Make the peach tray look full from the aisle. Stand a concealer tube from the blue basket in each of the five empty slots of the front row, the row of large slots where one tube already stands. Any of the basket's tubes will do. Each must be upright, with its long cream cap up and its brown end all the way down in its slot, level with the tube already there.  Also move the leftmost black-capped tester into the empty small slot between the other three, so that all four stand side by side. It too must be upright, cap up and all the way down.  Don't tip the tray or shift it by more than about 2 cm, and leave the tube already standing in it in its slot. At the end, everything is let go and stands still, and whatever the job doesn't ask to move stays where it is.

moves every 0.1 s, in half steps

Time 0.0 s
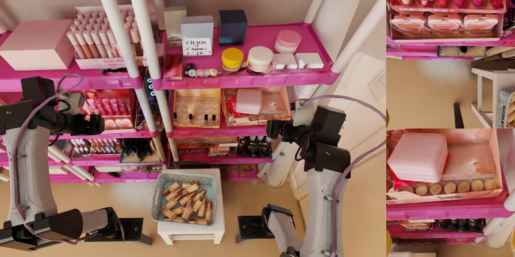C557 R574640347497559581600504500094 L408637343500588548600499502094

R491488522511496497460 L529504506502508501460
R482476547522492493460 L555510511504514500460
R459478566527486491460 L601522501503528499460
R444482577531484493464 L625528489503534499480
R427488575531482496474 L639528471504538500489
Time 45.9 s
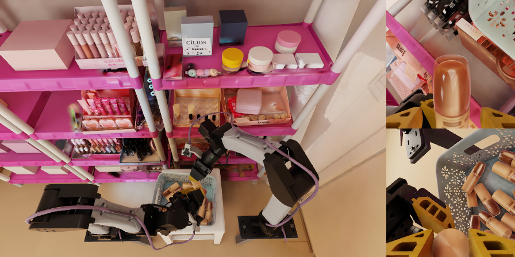C557 R493685314438564456519567571026 L500691307557537573432571518043

hold
hold
hold
R504506518506500501490 L489498487496498498500
R509514539514502503490 L479498476491496495500
R506526562531502501490 L474502473480490487491
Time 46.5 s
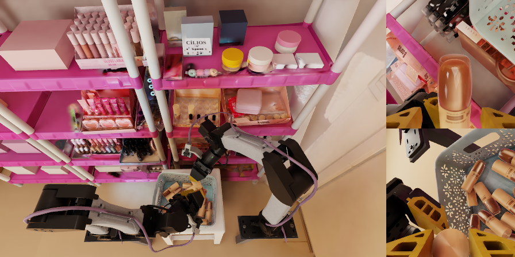C557 R494686315438565456519567571026 L500691304559537572433573517042

R502534582550502499490 L472508481469484482491
R492536584568502495490 L473530504458474476495
R484536582578502489490 L477544518449468473500
R478520581584508490490 L484550521442464468500
R468496587590514493490 L488554523439460466500
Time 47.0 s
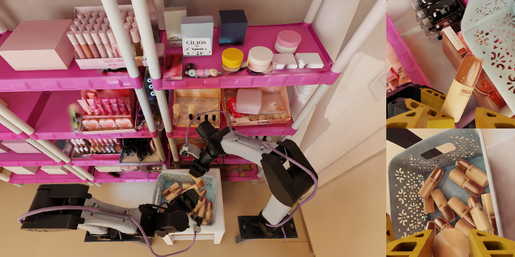C557 R492695324442578478521541589026 L497695305554546570446583487036

R464468599592522501490 L489558517438460468500
R463452609592530505490 L488558514438460468500
R465432610590538513490 L486556513438456468500
R465416606587542518490 L485556512438454468500
R468394601585546526490 L484556510440452469500
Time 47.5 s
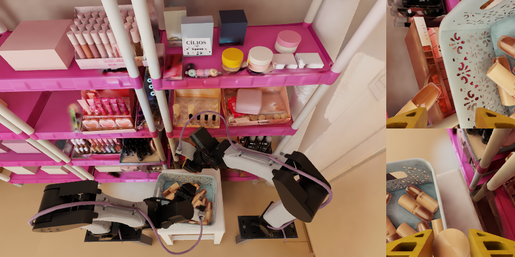C557 R486692334442579520531499595026 L496704309548560564473580446036

R470374597584548534490 L480556508440452469500
R479358588580552542490 L477556506441448471500
R488344579576556549490 L474554507442446472500
R499332567570558557490 L478550504444444473500
R509324557567558562490 L478546502445444476500
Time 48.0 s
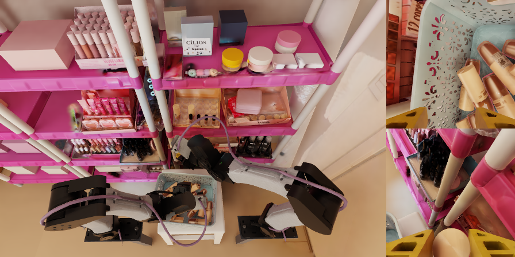C557 R482677341439554558553474581026 L493712311541572556509558419036

R523322543560558567490 L482538500448444478500
R533322531555556572490 L484534501449444480500
R533342531545552566490 L485528499458450485500
R533362533536546561490 L482526500463458490500
R519394567524538549490 L481524497475472496500
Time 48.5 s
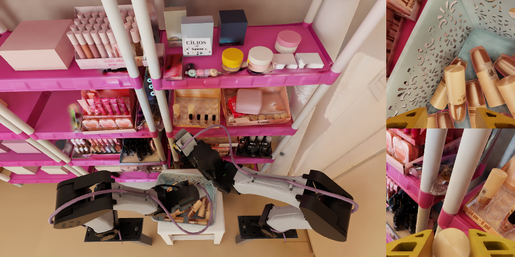C557 R483659344443523579575475561026 L494715312536580549540534415036

R509422595515532537490 L479520496483484502500
R502444618506524528490 L482518495490492506500
R503446632503520524490 L484514496495494506500
R507440616500514525490 L485512499496496507500
R506446600500510522490 L485510499496496507500
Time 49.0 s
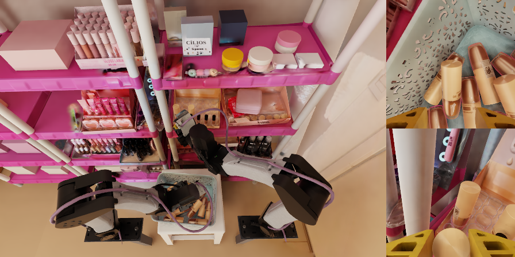C557 R483659365451523584583483553026 L493716312534582546545529415036

R508454581497508519490 L487510500497498505500
R508462572494506515490 L491506500
R509468561494508512490 L494504499
R512472556494508511490 L496502498
R512476547495510509490 L496502498
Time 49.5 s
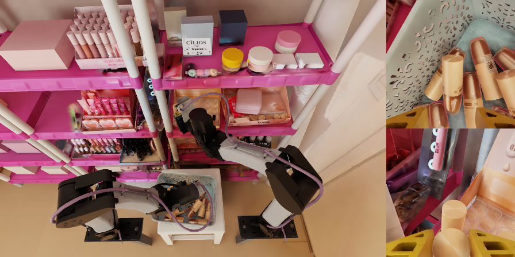C557 R483657375450528582584491554026 L491717312532583546545529416036

R516476542498510508490
R516476533501510507490
R516476526503510506490
R515476523506512505490
R515474523507512504490
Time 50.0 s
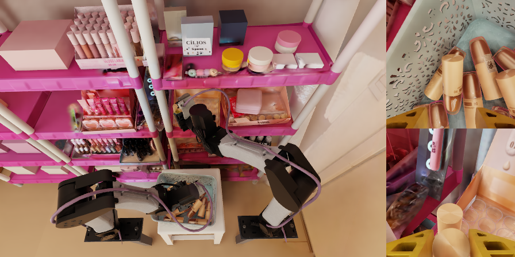C557 R483657377449530581583494555026 L491717312532583546545529416036

R515474523507512504490
R515476523507512504490
R512476520506510505490
R511476517509508505490
R508476511509506505490
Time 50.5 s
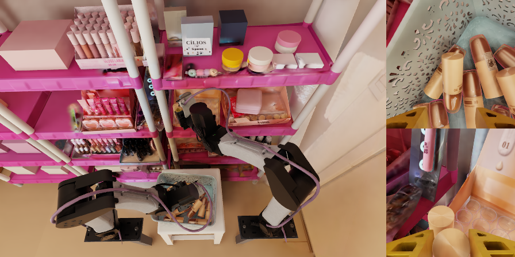C557 R484657379452530582585494552026 L491717312532583546545529416036

R503478506507504504490
R498478504506502505490
R496480503506500505490
R496484500504498505490
R496490498
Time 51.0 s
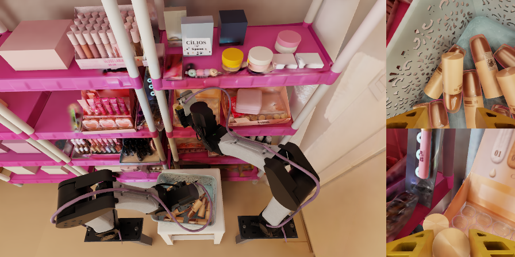C557 R485655380453527584586494550026 L491717312532583546545529416036

R498494499
R499498497
R497498496
hold
R499502502498498499490 L503506490488496498500
R498504504496498500490 L506514480474492498500
R499506511492500498490 L509518471460484499500
